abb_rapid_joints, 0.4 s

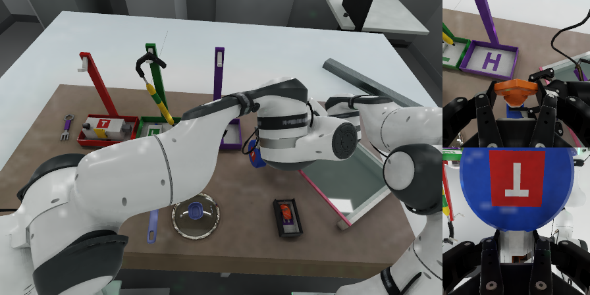R joints -7 25 4 -115 74 79 38, 496 -159 191, -27 96 0, -96 -27 0, 39. L joints -67 29 2 -74 47 107 -91, 497 -165 277, 67 21 -71, 27 -96 -3, 59. Camera 5 0 851, 57 -2 -82, 4 -100 5
T_ROB_R: MoveAbsJ [-7.1,24.6,3.8,-115.1,74.5,78.7,38.0], vmax, fine, tool0;
T_ROB_R: g_MoveTo 39.3;
T_ROB_L: MoveAbsJ [-67.3,28.8,1.9,-74.5,47.2,107.1,-90.9], vmax, fine, tool0;
T_ROB_L: g_MoveTo 58.8;

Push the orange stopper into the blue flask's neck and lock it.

T_ROB_R: MoveAbsJ [-7.1,24.5,3.9,-115.1,74.4,78.7,38.0], vmax, fine, tool0;
T_ROB_R: g_MoveTo 0.3;
T_ROB_L: MoveAbsJ [-67.4,27.5,2.2,-78.9,48.5,110.6,-94.8], vmax, fine, tool0;
T_ROB_L: g_MoveTo 18.3;
